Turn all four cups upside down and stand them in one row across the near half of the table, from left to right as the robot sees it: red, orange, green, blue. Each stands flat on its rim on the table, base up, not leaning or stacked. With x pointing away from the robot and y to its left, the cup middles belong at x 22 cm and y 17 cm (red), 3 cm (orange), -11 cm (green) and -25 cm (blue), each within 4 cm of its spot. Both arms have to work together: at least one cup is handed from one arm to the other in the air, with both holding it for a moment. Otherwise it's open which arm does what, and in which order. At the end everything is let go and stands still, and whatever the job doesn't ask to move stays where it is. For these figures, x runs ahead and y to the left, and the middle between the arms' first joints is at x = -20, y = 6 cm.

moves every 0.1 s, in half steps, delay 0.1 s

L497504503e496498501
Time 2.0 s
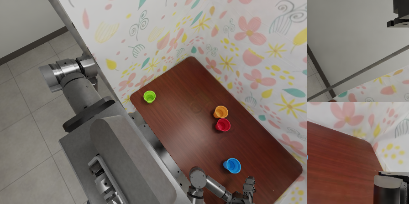C570 R618697209572538558450472582124e533694167 L473646392560565547550424541129e403689314

R501496501 L493512510499498504500e483496503
R501496501 L485524521496496510500e466490506
L476538533493492516500e449484509
L469552543490490521500e435476512
L459564550490490527500e424468518
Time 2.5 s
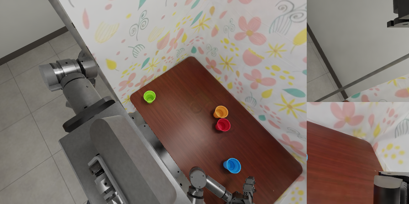C570 R618697209572538558450472582124e533694167 L468655399549574546556433548129e393684316

L450574557489488531500e415456523
L442584564488486535500e408444528
L434592567488486541500e408430536
L426598567488486547500e413418543
L416604569489486551500e421408552
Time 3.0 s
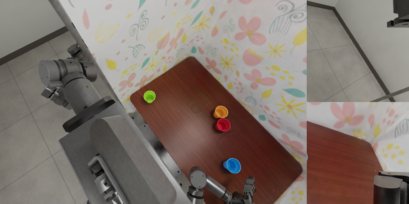C570 R618697209572538558450472582124e533694167 L451679417512590541568462563129e371668326

L409608567489488557500e431400561
L403608564491488561500e448396570
L397608562493490564500e465394578
L394606556492494565500e487400588
L391604547492498568500e506410590
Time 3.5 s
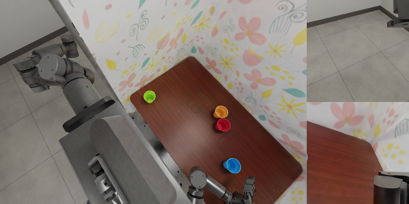C570 R618697209572538558450472582124e533694167 L423709435455583532569509572129e359643345

L396600540496502569500e526424593
L401596532496506569500e543442593
L405592522496508569500e557462590
L411590511498514568500e566484582
L421588498496516564500e573504572
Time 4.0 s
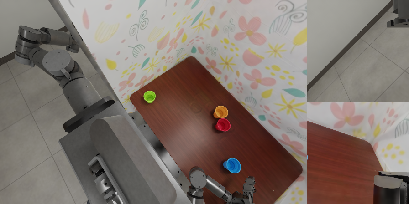C570 R618697209572538558450472582124e533694167 L395735444415538536552553567129e370629368

L429584489493518561500e575524560
L438582475492520557500e574540548
L446578466492524554500e570554532
L452574458492522548500e562560519
L460568452492522542500e554566505
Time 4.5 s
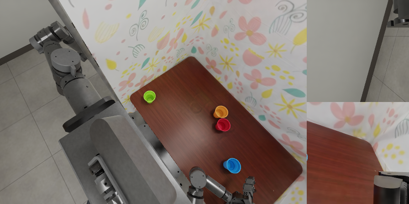C570 R618697209572538558450472582124e533694167 L377756438416493553528578555129e389639380

L463566441492520537500e544568493
L466558438492518531500e535564487
L473550439492518528500e528556483
L480540446492514523500e524548481
L481530453493510516500e517538483
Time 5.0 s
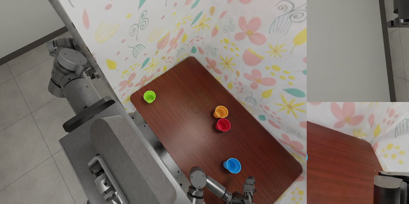C570 R618697209572538558450472582124e533694167 L368771422432474568512588545129e399654378

L488522466497508511500e510526487
L496512482497506509500e506516491
L499504493e500504497
hold
hold
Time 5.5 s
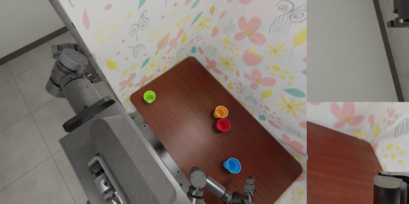C570 R618697209572538558450472582124e533694167 L366773418437471572508590543129e401660375

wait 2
L499500501500502500500e499502499
L490500504501510510500e501514490
L479498507503522523500e506530480
L473498504504534530500e507542467
L479498502505544538500e505554455
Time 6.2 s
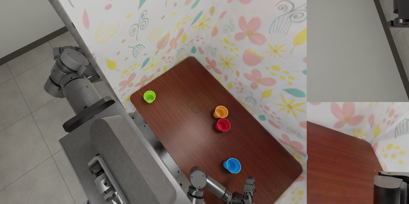C570 R618697209572538558450472582124e533694167 L362773420453461580502590545129e401665370

L491498492505554544500e505564438
L505500475506560545500e499566421
L531502455506568548500e491568401
L553504420505572547500e484562383
L571504385503574542500e475550369
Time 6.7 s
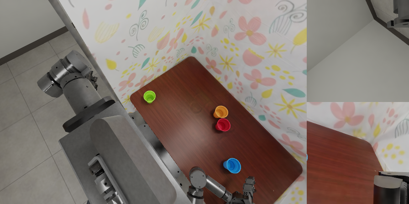C570 R618697209572538558450472582124e533694167 L368772411526451583492585552128e400680347

L585498351505574538500e469536352
L592486318507570532500e469518338
L595468290510566527500e469498332
L590446274511560523500e472476335
L586420270514552517500e478456340
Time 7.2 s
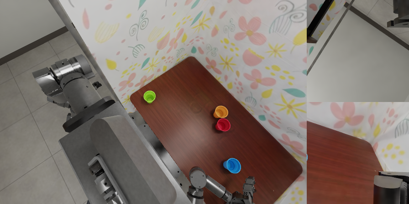C570 R618697209572538558450472582124e533694167 L394764362583463542504579562128e392682307

L583398279516544513500e482436342
L575380296517534511500e489420360
L565368320520526508500e498416380
L557368345520520508500e506416402
L553374375520514508500e512416416
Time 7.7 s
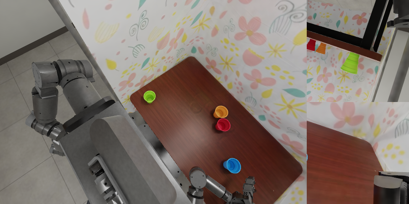C570 R618697209572538558450472582124e533694167 L414732310595470507516567573128e390664272

L545386403517510506500e515424433
L535406430514506506500e515436450
L525432452511504506500e514454466
L515460473507502501500e508476483
L507486490e503490494
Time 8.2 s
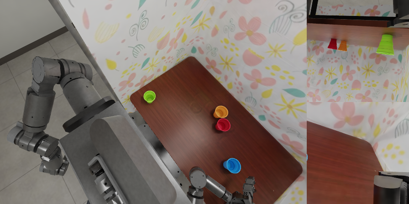C570 R618697209572538558450472582124e533694167 L422710293597475498516558580128e393650259

L501498499
hold
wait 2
R497502517493494501500
R493506535486488503500
R489510571473478507478
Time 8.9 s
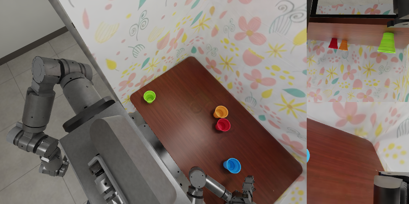C570 R617698212569543558447475581124e533694168 L423710293597475498517558580128e393649259

R485514601462470510478e493496524
R481514613458464512505e492496528
R480514618455462512500
R481514619456462510500
R481514619455464512500
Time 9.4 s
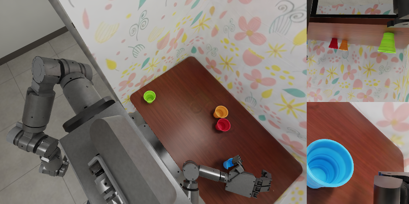C570 R613702242544573552423500564100e534693175 L423710293597475498517558580128e393649259

R483514620455464512500
R481514622458462512500e499486552
R480516620456462513500e498480559
R480514623456464513500
R482512618459464513500
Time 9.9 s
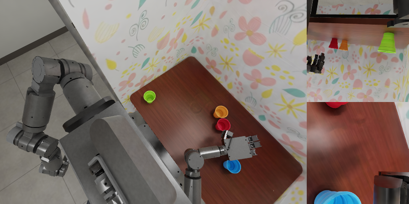C570 R607707276519595524405511530100e537689189 L423710293597475498517558580128e393649259

R482512612462466513500
R486506582475476509500
R489502554483484506500e536476538
R496502524492494503500e530488518
R501500504
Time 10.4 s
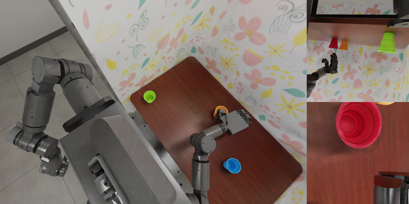C570 R604709295509600504401508508100e543682202 L423710293597475498517558580128e393649259

hold
hold
hold
R499514493 L511494500507506501500
R497526486 L524490501516510504500
R497548483 L548480505530520507500
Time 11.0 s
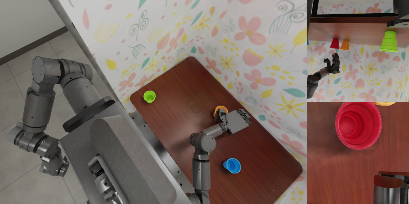C570 R604711293509600505401508509100e544682202 L426708293597476493519553582128e393650259

R497564483e515512479 L569472507541528510500
R498558487e520506489 L582464508545532511460
R500548494 L588460508545534514460
R501526499 L598458506545534517495
R501512499 L608456508547536518491
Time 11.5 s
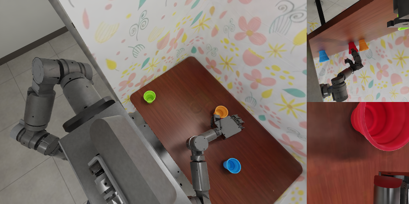C570 R603725290509600504401508508100e546684199 L449699295591500459540520589078e391651261

R500506500500500500460 L612452509544536521500
R500502500500500500460 L613452508537534522500
R500500500500500500508 L617456509531530522500
L622456513528528522500
L622464513521526521500
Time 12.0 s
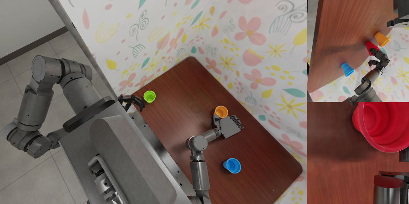C570 R603726291509600504401508508062e547684199 L481687299570536439565501576076e389647259

L620472515516522521500
R500488500e511502497 L615480518510518521500
R500476500503500500500e510502496 L609484520506516517500
R493450496514504506500 L591494519502512513500
R486428492524510510500 L571498516500508511500
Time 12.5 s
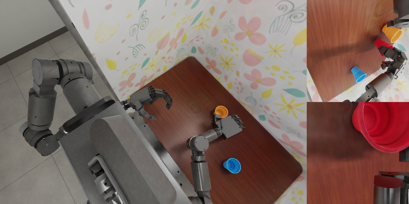C570 R603719290508599509401507510062e546685197 L511681303552550431577508564076e393657263

R474428486540512517500 L561500515497506509500
R464434479551514522500 L555502515499506507500
R460448475554512525500 L552502512499506507500
R459458476553510526500 L551502514497504506500
R462466476551510528500e436512454 L550504515497504506500
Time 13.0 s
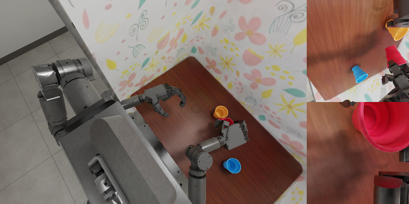C570 R594702286491585553404479519062e537689188 L526682306544550425580517558076e402672271

R463470478551508528500e430508454 L550506515496504504500
R464474479551508528500 L558506515492504506500
R466476483550508529500 L564506515489506506500
R469480492550508529500 L571510519484506504500
R470482499551506531500e450492474 L578510521482506504500
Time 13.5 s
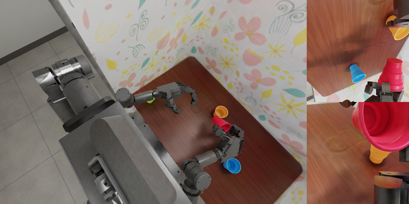C570 R585694282480542588416445507062e524691178 L542684310537543418581527552076e426675272

R477490511547506529500e453488488 L601514523472506503500
R483496523544506529500 L618518526460508500500
R489500520531504520500 L612512512455508498500e588512567
R496502513518502513500 L600510498453506496500e566510565
R499502507509500506500 L566506487467504496500
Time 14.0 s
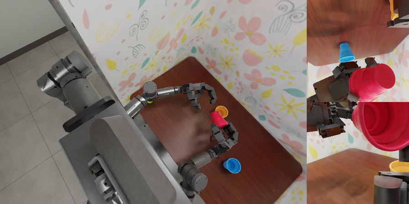C570 R581692286478504598430430487062e518689175 L570689312531509405584544531076e450676282

L535500484479500496500
Re489496503 L517498489489500497500
Re489496503
hold
hold
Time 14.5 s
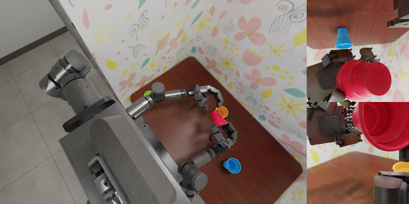C570 R581692286478503597431429486062e517689175 L574690311530499405585545527076e454676287

hold
L504506490500504500500
L510510479500508500500
L515508465500510500500
L518506456500510500500
L511502466e497508509
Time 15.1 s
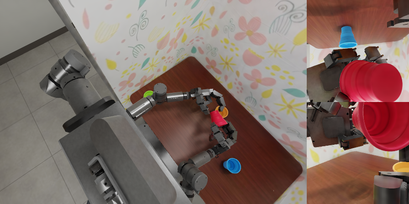C570 R581692286478503597431429486062e517689175 L577691303524499403587545521076e455676288

L504500482e492510506
L501502493501500499460
L500500500500500500460
hold
L501502499500500500495
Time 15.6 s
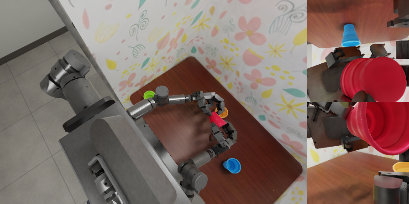C570 R581692286478503597430429486061e517689175 L578692301523499403587545521038e454677289

L500500500500500500495
L500498500500500500505
L501502499500500500505
hold
hold
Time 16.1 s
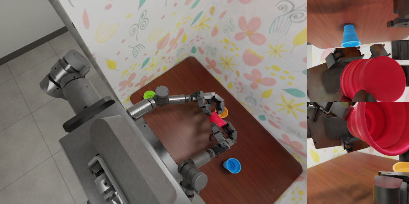C570 R581692286478503597431429486061e517689176 L578691301523499403587545521033e454677289

hold
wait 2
R500500500501502501540
R501500499500502500540
R501500499500500500517
R500500500500500500505
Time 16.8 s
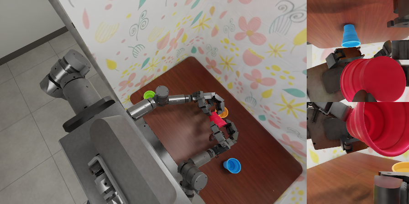C570 R581692286479503598430429487096e516689175 L578691301523499403587545520033e454678289

R501500490 L496500510
R507500479 L493500521503500500500
R514504460484502496500 L483506534517500503500
R519510443470502493500e481496482 L475512545528502505500
R528514438458504492500e480494494 L466518543544502510500e480518514
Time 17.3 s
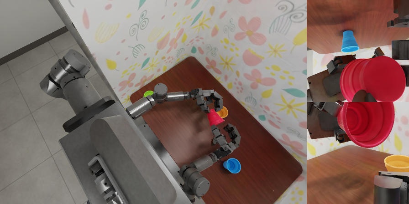C570 R584693277480516597428431497098e516689173 L575692308523510403586544525033e453679291

R532518439449506489500 L459524536557502511500
R535520442448506488500 L456526533559502511500
R534524443445506488500 L455528529558502512500
R535524445445508488500 L455530526558502512500
R538524445446508486500 L454530527557502511500
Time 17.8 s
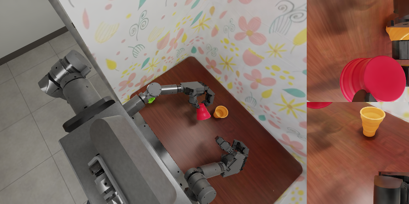C570 R592700261488566574421448534098e514688176 L563699316517562423583533545033e445683291

R538526447446506486500 L452528526557502511500
R538528447443506486500 L454530524557502514500e465506488
R538526447443506486500 L455530526558502512500e463506486
R538526447443506486500e540508514 L455530523557504511500
R535526450446506486500e547510510 L463534517554502511500
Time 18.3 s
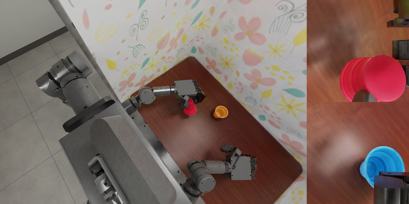C570 R602708247502596529419485556098e519688182 L551707323507595468582513556033e435686290

R535524450449506486500 L472540514552502512500
R525518466463504492500 L486530506537502508500
R515512479479502496500 L496522501521500504500
R507506490490500496500e517506497 L499510501510500501500e498494487
Re514504497 Le503494489
